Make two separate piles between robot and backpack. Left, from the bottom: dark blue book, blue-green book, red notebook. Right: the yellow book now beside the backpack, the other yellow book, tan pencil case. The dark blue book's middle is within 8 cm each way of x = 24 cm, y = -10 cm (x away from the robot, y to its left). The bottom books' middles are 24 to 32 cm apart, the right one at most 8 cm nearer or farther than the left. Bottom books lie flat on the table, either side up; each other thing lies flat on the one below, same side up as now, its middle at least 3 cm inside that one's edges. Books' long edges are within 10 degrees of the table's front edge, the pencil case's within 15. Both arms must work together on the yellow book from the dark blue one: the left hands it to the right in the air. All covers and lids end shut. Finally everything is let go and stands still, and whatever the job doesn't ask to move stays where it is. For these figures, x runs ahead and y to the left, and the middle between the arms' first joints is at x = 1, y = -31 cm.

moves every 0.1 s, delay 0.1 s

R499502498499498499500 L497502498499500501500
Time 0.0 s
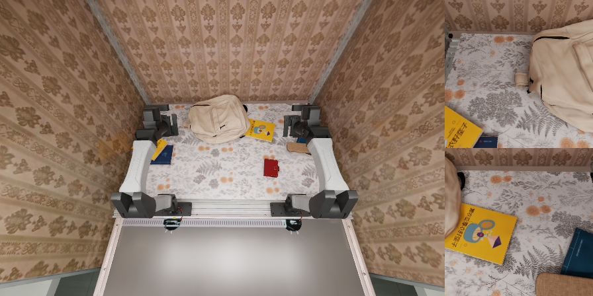C560 R578683376502569573600500498074 L423679381501564577600500499073

R498504495497496498500 L494505497497500502500
R493511489492486493500 L480515493493500505500
R489517482488477489500 L467525488488500509500
R481526474483465484500 L449540483482499511493
R475534467479456480500 L440554479477500512493
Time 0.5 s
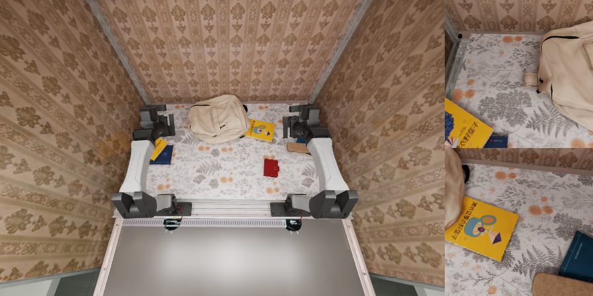C560 R577684375499570571599493509074 L416679381496565576600504502070

R472541463477450479500 L436568475473502510481
R472547461476448478500 L436575472471504507485
R473553459476446479500 L438578470471505504475
R474558456475445479500 L440575471473506501491
R474561453476444480500 L444573472475507499474
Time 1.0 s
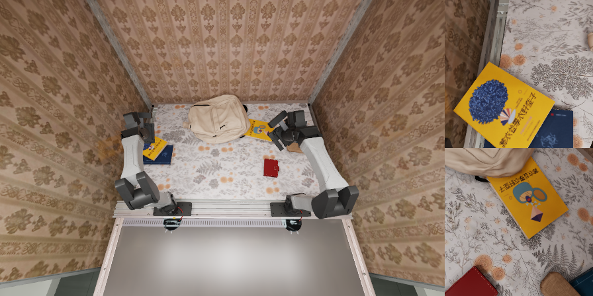C560 R566692367482583553573475564074 L387696375482579558598518507032

R474560454477444481500 L446571475478507497491
R475559454479444484500 L455563480483507496478
R475559456479444485500 L461555485487507496494
R478560458481447488500 L473540492492506498500
R479560460482449489500 L482529497496506498500
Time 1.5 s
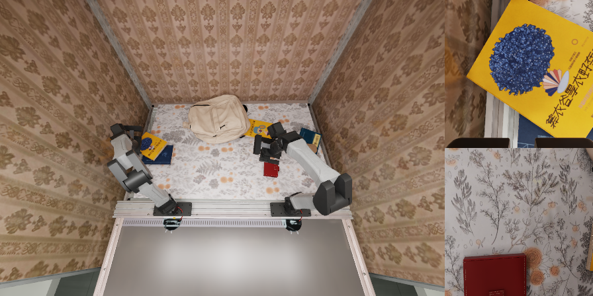C560 R554710356476595521510481598074 L366719366485592537599516502000

R486554466484460492500 L491518501498505499500
R490548473487470495500 L496513501499504499500
R496535481491482497500 L499511500499503498500
R498526485493490498500 L500511499498502498500
R499517489495494499500 L501511498498502497500
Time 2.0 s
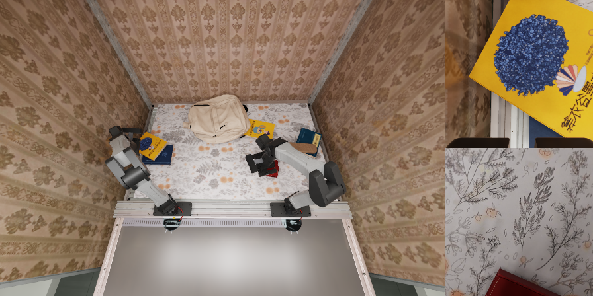C560 R549725347481598498469496595074 L363723366485592537599516499000

R500515490495496499500 L501511497498502497500
R501514489494497499500 L500511497498502497500
R502514487494497498500 L500510497498501498500
R502514487494498498500 L501507498
R502514487493498498500 L501503499
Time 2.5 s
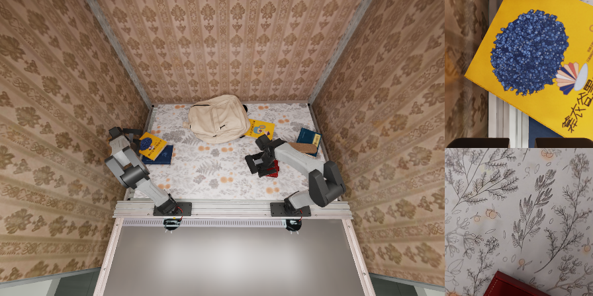C560 R549726347481598498467495594074 L363725366487593535599515498000

R502512489494498499500 L501502499
R500507493496498500500 L501502499
R500502496 L501502499
L502502499
L502502498
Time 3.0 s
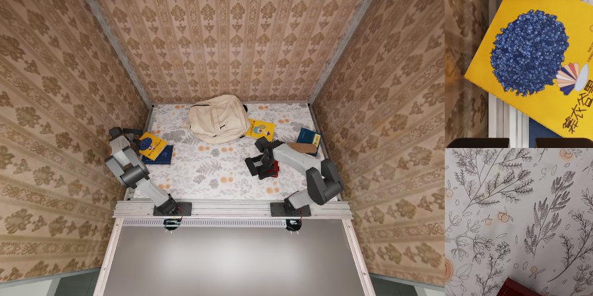C560 R549729344482598493465500594074 L362725366487592536599515498000

L502502498
L502502498
L502502498
L502502498
R500503501501501500500 L499504500
R499506503 L497506502500501499500
R498512504 L493513503
R497516505 L490518504
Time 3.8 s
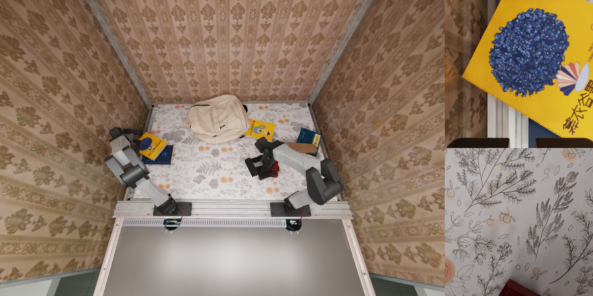C560 R549730344482598492465501594074 L362726366488593535599514497000

R498516505 L489519503
R498514504 L492519501
R499509505503500501500 L495516500
R499507506 L498513500501501500500
R503504507 L499508501
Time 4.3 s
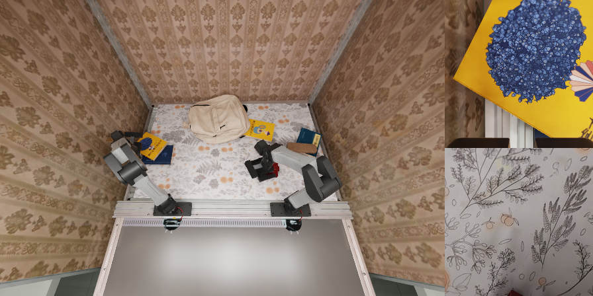C560 R550735343482598491465502594074 L360734366489593535599513497000

R507503508502501500500 L501505501500500499500
R513501509502502500500 L505503500
R518501511502505500500 L510503499500498498500
R526501512501508500500 L517503498501494495500
R533500512501511500500 L522502497501490491500
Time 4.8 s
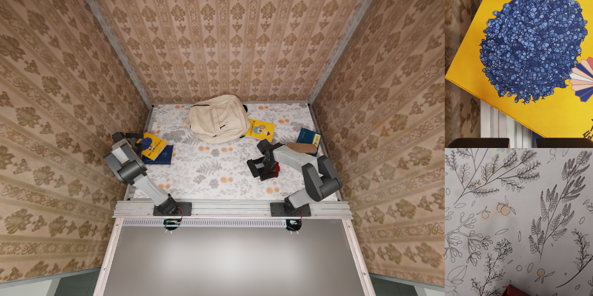C560 R553736345481598492467501594074 L361736366489593534599512498000

R539500511501513499500 L528498499503484488500
R540500509501513499500 L534496500504479484500
R541500507501512498500 L543496499506476481500
R542499505501512498500 L552496499507474476500
R543499504500512498500 L560496499507474475500
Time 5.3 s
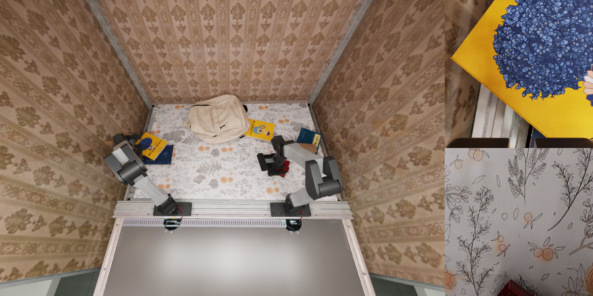C560 R567736349479598496485501599075 L362737365485592535598509518000

R542498502500512497500 L568496500507473473500
R536498500500510497500 L577497501506474473500
R530498500499508497500 L586497502505475473500
R521498498499505497500 L586499503502480475500
R515498497498504497500 L563497501501479482500
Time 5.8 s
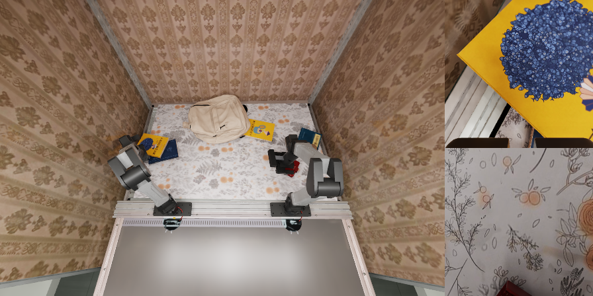C560 R579737350477597501500499600075 L376737366485590540588494547000

R508493494497503497500 L543497497499482487500
R504489491495503496500 L532497495498486490500
R502476493496504496500 L524496492497492492500
R501464495497505495500 L519495489496495493500
R499455515502515493500 L515487484496498493500
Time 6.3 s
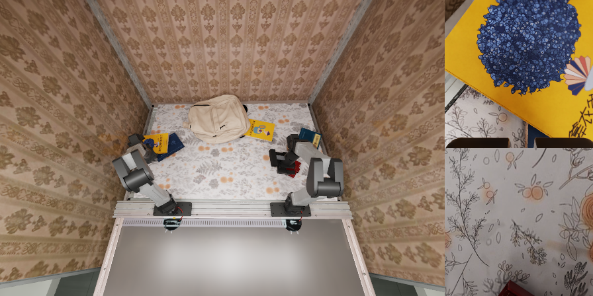C560 R579735349478597498501503600074 L387737367488591539579485560000

R498452532507524491500 L512478481495499494500
R494459557511539490500 L510464486498503496500
R492469571512551491500 L506452494503507500500
R489482581512558494500 L501446505510519508500
R487487588516562496500 L499447511516531515500
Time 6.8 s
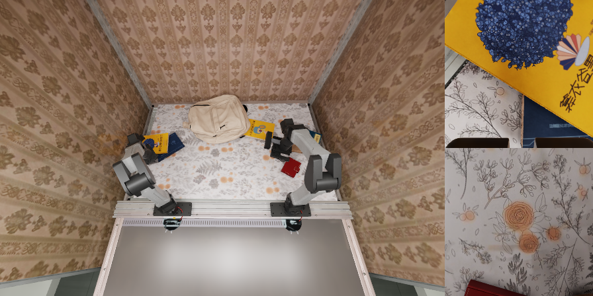C560 R575721366487599510531494595074 L390731363493593537580483557000

R486488593520563500500 L497455510517540522514
R484488595523563503500 L496463510517546527509
R483490596525562507500 L493471508517548532516
R483492596526561510500 L491478507517548535500
R482496594527559514500 L488479508517546539515
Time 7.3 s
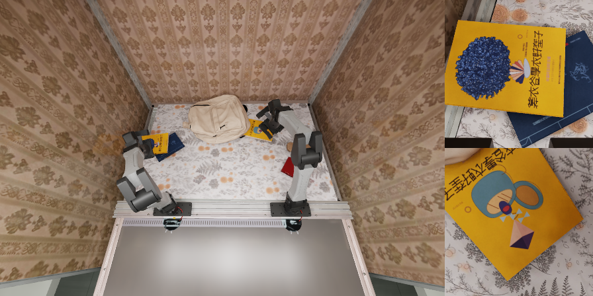C560 R568720401502594533584480551074 L389717365493581559599500512014

R482499593528557517500 L484477511518545542508
R483504585527552519500 L480474513519543546515
R483507579526547520500 L479473514519541548509
R487509560521536516500 L479473513519539551514
R490510545516526512500 L479473513519538553508
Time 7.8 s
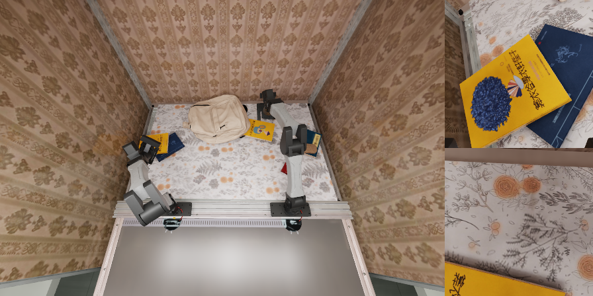C560 R561725432512583554599492490074 L384715366495565576582546466037

R494505528511517507500 L478475512519536555515
R497499520508511504500 L478477512518534556509
R499494515507507502500 L477482511516529553509
R500491514506506501500 L476487511514525549500
R500492513506505501500 L479495509509518536500
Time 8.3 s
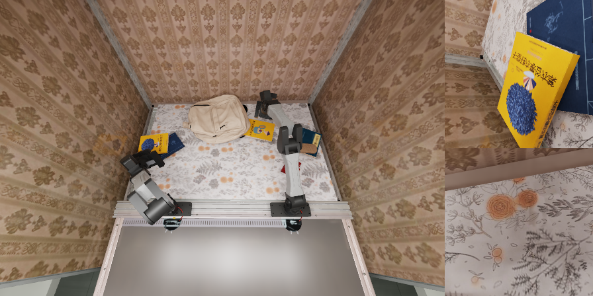C560 R559730438515581557597500476074 L375716366495548588528585455055

R501493512505505500500 L483499507506512525500
R501495509504504500500 L490494506505508516500
R501496508504503500500 L494494504503504510500
R500498505503502500500 L497493502502502506500
R500499503 L498494501502501504500
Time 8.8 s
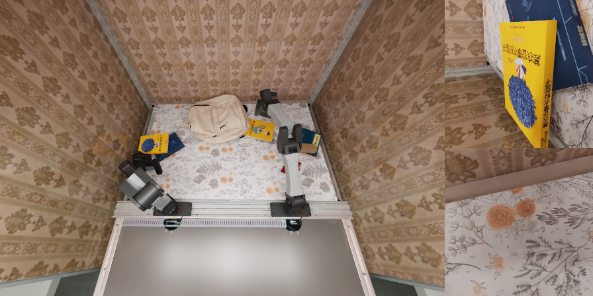C560 R559728441516579559596501473074 L370719367496543590504590457055

L499496501
L500497500
R500502499
R500502498
R500502498
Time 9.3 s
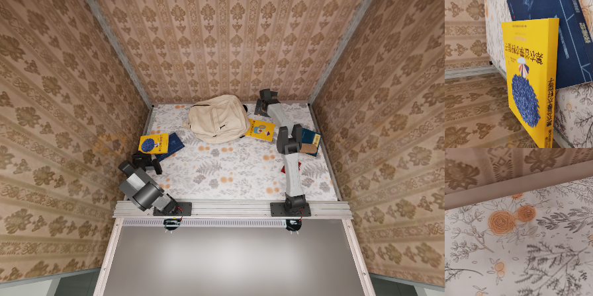C560 R559728442517577561596501472074 L370718367495542591502591458055

R501502498 L499498500
R500502497 L499498500
R500502497
R501502498
hold
hold
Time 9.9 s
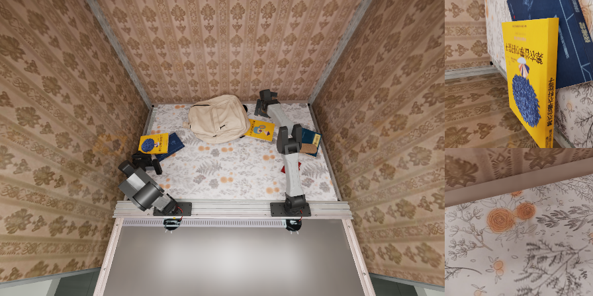C560 R559729441517578560596501472074 L370718367495542591501591458055

hold
R500501501500501500500 L498498504501500502500
R501503502501501500500 L496498508502500503500
R502509503 L495505515503501503500
R502516503501502501500 L496513521502501503500
R502520502 L498519522501502501500
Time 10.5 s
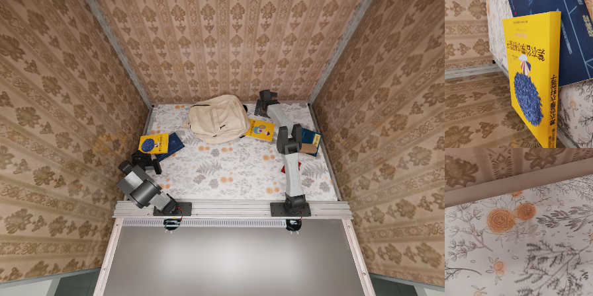C560 R559730441517578561596501472074 L369720369495541591500591459055

R502521502 L498517521
R502519502 L495513514502499502500
R502518502 L494511510501498501500
R502515502500502500500 L495507507
R502511502 L496508505
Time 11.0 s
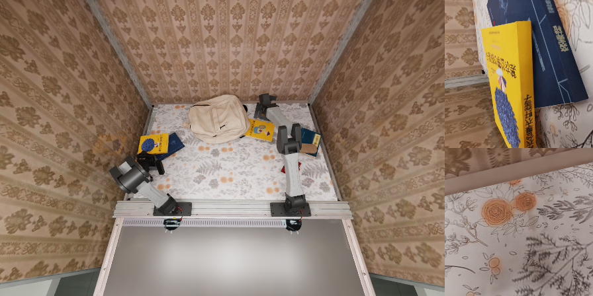C560 R559736441517578560596501471074 L370729373499541591499591459055

R501508499 L497508504500497500500
R499507494 L498508502499497499500
R498508485498501501500 L499506502498497498500
R497508477494501502500 L499508503498497498500
R496509464489500503500 L499508506498497497500
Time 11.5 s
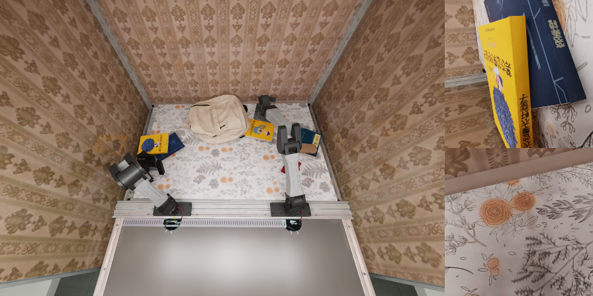C560 R559737441519576563595501470074 L369730374498540592497592460055

R494509451484500504500 L498508509498497497500
R492509441480499505500 L498507513497497497500
R490510436478498505500 L497507517497497497500
R489511431476497505500 L497506519497497497500
R488511427475496505500 L496506519498497497500
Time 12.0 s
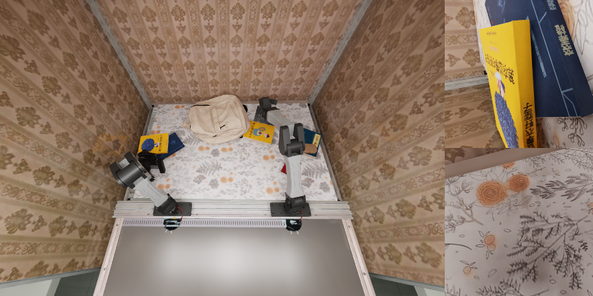C560 R558735432517579559595503469074 L370730378499540592496592460055

R487512424473495505500 L495502515500497497500
R486512423472495505500 L494498513502497498500
R485512422472494505500 L494492511506497499500
R485511421472494504500 L495487511509498500500
R485510421473493504500 L495485509511498500500
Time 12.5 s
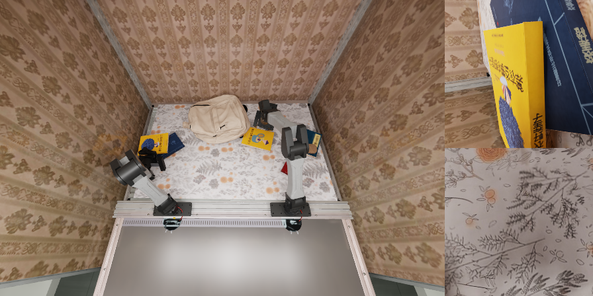C560 R554735418511587549596504471074 L370730381499537593497593463055

R485507424474493504500 L497485507511498500500
R485505427478493503500 L499489505509499499500
R485502432482492502500 L502493503507500498500
R483498435486492502500 L502493503507500499500
R482498438489492501500 L502493502506501499500
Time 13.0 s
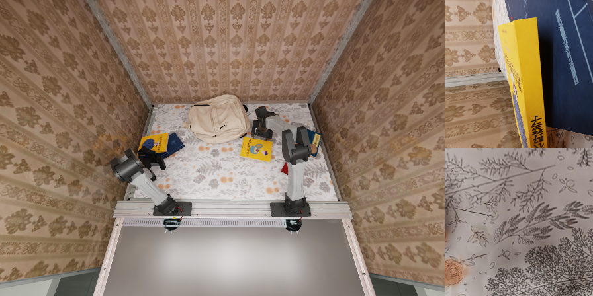C560 R549737399507594534597501477074 L369728382497530595498596470056

R482497442491492501500 L502493502506501499483
R481497445492492501500 L501493501506501499483
R480498448493492502500 L501494501505501499476
R479497450494491502500 L500495500505500499493
R480497455494492502500 L500495500504500499477
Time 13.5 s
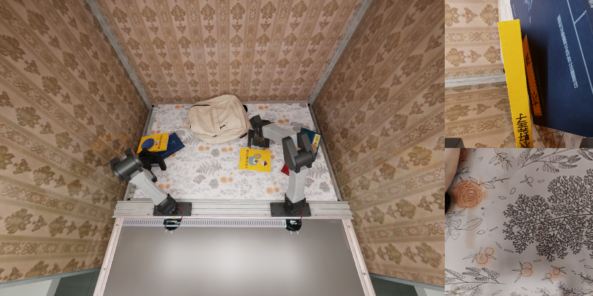C560 R542737382505595530599499487074 L370727381498526597499597474024

R482497459494492502500 L500496501504500499492
R487497468494494502500 L499488501505500499485
R492497474494496502500 L499484501506500499488
R497495480494498501500 L499474501508500499488
R500493482493499501500 L499463501510500500488
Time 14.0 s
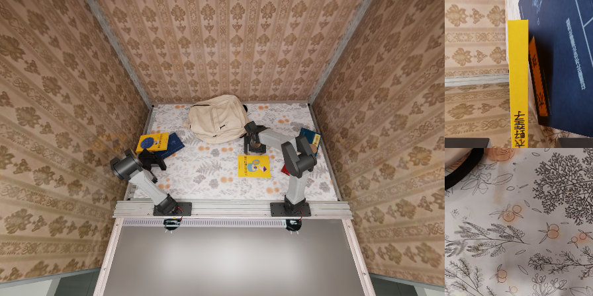C560 R537737374502596529600499495073 L370726381499522597501597478012

R501482485493499501500 L498459502511500502490
R502472487492499500500 L497458503511500503490
R500464491494499501500 L497467504509500502490
R499459498497499502500 L498474504507500502490
R498467500 L499480503506500501490
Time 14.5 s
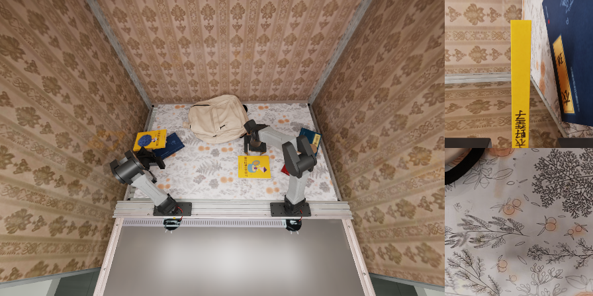C560 R536733372503597525600498496073 L370718380498516599501599484012

R498473500500499503500 L499482503506500502490
R499479499501499503500 L499481503506500502490
R500481498 L498480504506500503490
R499481499501499503500 L498481504506500503490
R500482499501499503500 L498482504505500503490
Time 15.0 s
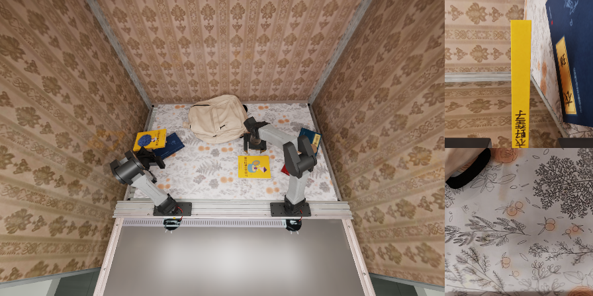C560 R536730373503597524600498496073 L370717380498515599503599485012

R500482499501499503500 L498487503504501503490
R499482499501499503500 L499492503502501502490
R499484500 L499496503
R499489502 L499498502
R500496501 L498498502
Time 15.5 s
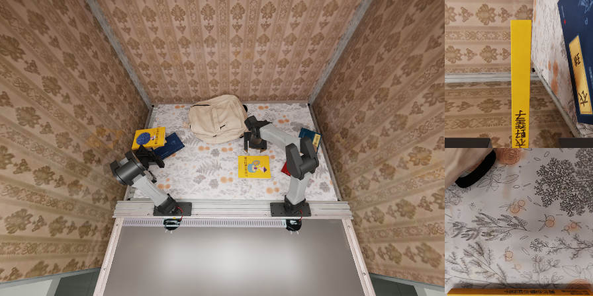C560 R535726372501597525600500496073 L370714381498512599501599488012

L498498502
R502501500 L498499502
R502501500 L499501500
R501501501 L500503500
L500504499
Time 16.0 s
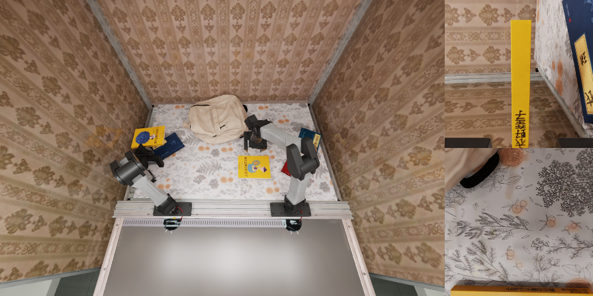C560 R535725372500597525600501497073 L370713381498510599499599490012

L500504499
L500504499
L500504499
R499498501501501502500 L501506499497499497490
R497496502501502504500 L502507498496499496490
R496485503505506514500 L510494497496499495490
R494474504509510524500 L517482496496500495490
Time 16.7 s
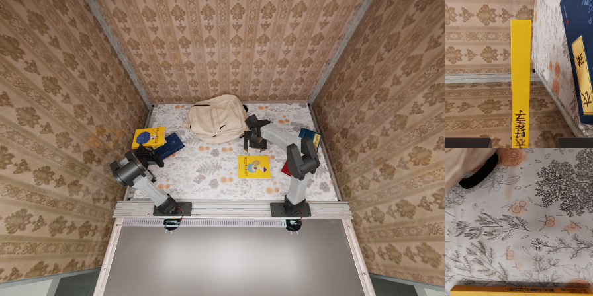C560 R535725372499597525600502497073 L370713381498512599501599488012

R496464502513516537500 L534470494497500496490
R495460502516520545500 L549472493497501495490
R494463498516520550500 L561487491495501492490
R492465497516517553500 L563502490492500490490
R491465494516512554495 L563510489492499490490
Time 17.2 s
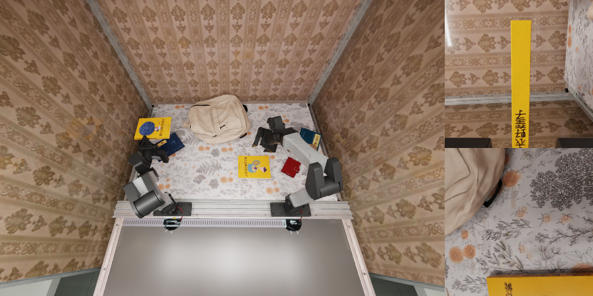C560 R540712369467583544586546478073 L389689381506503600495600498012

R491463493516508555495 L562511489493498492490
R489461491517502553495 L561510490495498493490
R489460488518497551500 L559507491497497493490
R489463489518493544495 L556506492498495493490
R491465490518491538500 L554504492500494493490
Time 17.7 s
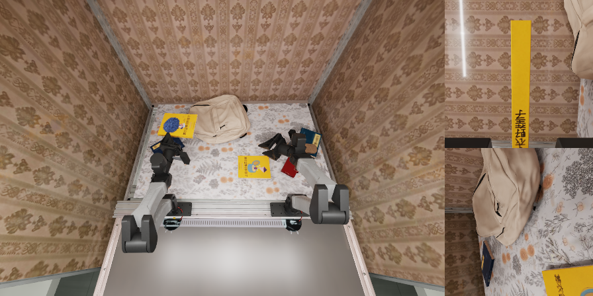C560 R541705364435542563539590480064 L424680377523497597501600503012

R491467493518490530500 L552503493501492493490
R491472495517490525500 L551498496503492493490
R489477497515491519500 L554492497505493492490
R487479498514492515500 L558482498509495490490
R486484499509494511500 L563478498511497488490
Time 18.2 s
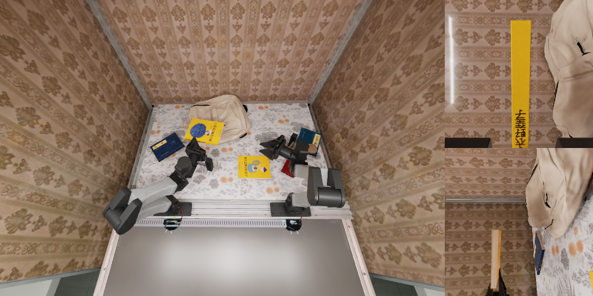C560 R539699365422508562507600496062 L457687374533504594499600496012

R485491498504495508500 L566482498511499487490
R487496495501496505500 L564493497509500488490
R492499496499497503500 L563502496508500490490
R495500497499499502500 L550511497506499493490
R496502497 L540517497505499495490
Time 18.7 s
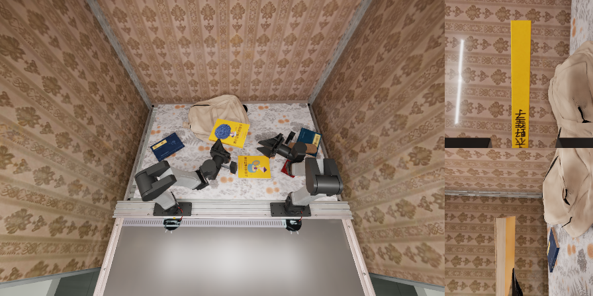C560 R536696365419500559501600502062 L489690372542497591505600501012

R496502497 L520514498504497496490
R496502498 L509511499503496497490
R497503498 L501503499503496497490
R498503499 L499499499503496497490
R499503498 L499498499502497498490
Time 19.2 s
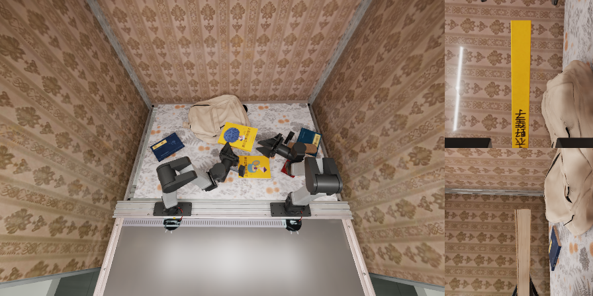C560 R535696365418499558500600502062 L497696371543496590505600502012

R500503498 L500500499502497498490
R500503499 L500501499502497499490
L500501498502497499490
L500501498
hold
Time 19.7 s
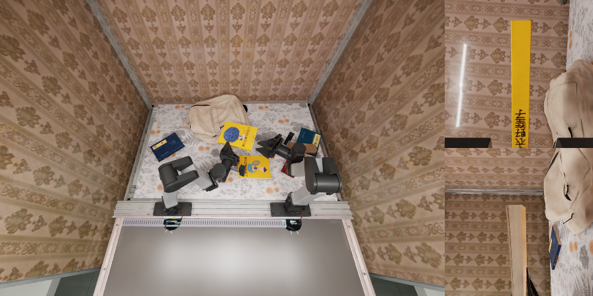C560 R535696365418499558500600501062 L497696371542493591507600504012

hold
hold
hold
L500502500
L501502500
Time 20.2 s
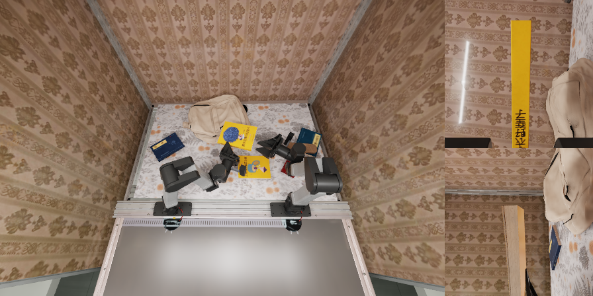C560 R535696365418499558500600501062 L497696371540492591507600505012

L501502500
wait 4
R498501503
R496501507499501499500
R490498512500502498500
R486494516502502497500
R483492520504502497500
R483490522505502497500
R486493519503501498500
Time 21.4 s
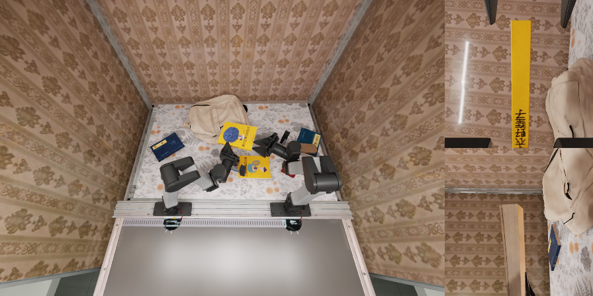C560 R529696367418500557501600501062 L497696371540492591507600505012

R489497516
R494498511
R497498508
R500497507
R500496507
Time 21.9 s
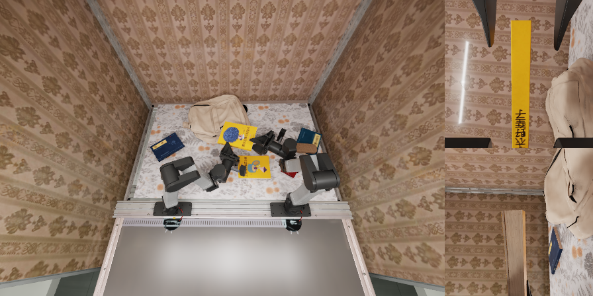C560 R525696370418501557502600501062 L497696371540492591507600505012

R500496507
R500496506
R500497505502500499460
R500498503501500500460
R500499502501499500460
